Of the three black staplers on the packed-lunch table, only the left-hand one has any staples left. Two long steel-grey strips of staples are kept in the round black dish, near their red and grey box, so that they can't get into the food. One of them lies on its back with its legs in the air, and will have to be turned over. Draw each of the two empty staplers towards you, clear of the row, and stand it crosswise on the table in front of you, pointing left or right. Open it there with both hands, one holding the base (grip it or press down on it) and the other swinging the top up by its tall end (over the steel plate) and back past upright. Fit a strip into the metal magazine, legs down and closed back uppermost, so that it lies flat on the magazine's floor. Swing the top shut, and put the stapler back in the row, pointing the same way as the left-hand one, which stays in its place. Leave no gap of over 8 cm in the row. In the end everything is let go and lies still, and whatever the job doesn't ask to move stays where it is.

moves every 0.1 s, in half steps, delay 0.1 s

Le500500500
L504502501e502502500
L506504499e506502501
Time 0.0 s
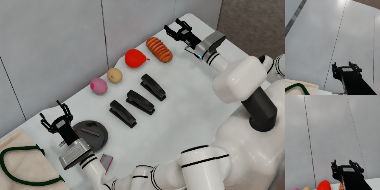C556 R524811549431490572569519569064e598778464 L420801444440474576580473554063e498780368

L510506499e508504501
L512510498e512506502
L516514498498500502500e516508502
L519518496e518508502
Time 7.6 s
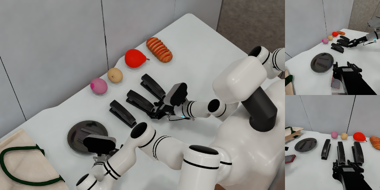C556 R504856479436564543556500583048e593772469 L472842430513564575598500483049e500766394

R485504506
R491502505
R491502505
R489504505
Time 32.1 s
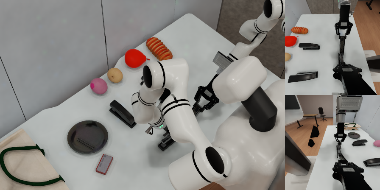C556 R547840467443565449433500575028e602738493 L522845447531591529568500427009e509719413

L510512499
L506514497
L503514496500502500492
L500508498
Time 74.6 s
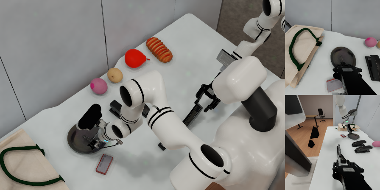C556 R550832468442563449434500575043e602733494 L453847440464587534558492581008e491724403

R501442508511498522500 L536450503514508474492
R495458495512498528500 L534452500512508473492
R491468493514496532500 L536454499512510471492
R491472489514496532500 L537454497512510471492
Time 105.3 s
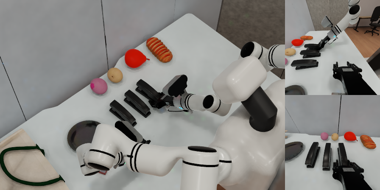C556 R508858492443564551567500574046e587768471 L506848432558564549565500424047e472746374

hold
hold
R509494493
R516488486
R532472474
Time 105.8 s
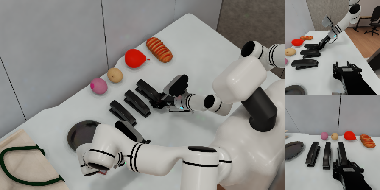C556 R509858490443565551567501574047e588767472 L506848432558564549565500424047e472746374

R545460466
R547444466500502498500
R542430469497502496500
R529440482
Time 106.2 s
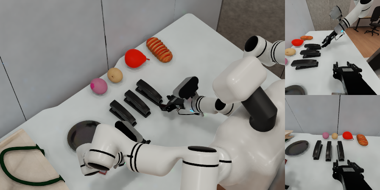C556 R519848481445567550568501574047e590764476 L506848432558564549565500424047e472746374

R517454494499500496500
R508476501
R499488504
R499496504
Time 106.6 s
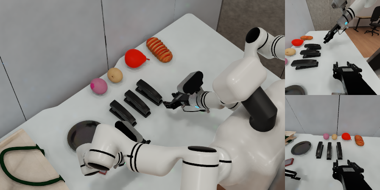C556 R521842480447569549568500574047e590761479 L506848432558564549565500424047e472746374

R498496502
R498496502
R498496502
R498496502
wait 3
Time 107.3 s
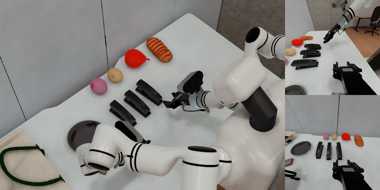C556 R521842480446569549568500574047e590761479 L506848432558564549565500424047e472746374

hold
hold
hold
hold
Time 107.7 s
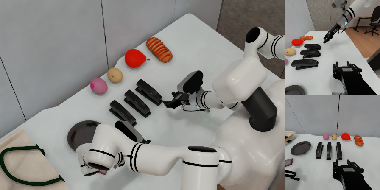C556 R521842480446569549568500574047e590761479 L506848432558564549565500424047e472746374

hold
hold
hold
hold
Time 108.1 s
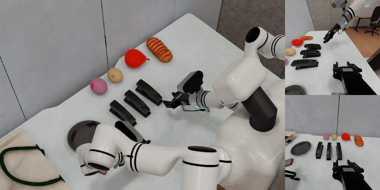C556 R521842480446569549568500574047e590761479 L506848432558564549565500424047e472746374

hold
hold
hold
hold
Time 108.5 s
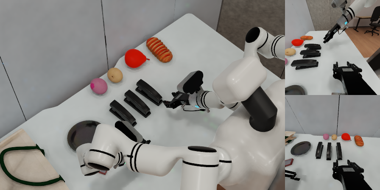C556 R521842480446569549568500574047e590761479 L506848432558564549565500424047e472746374

done
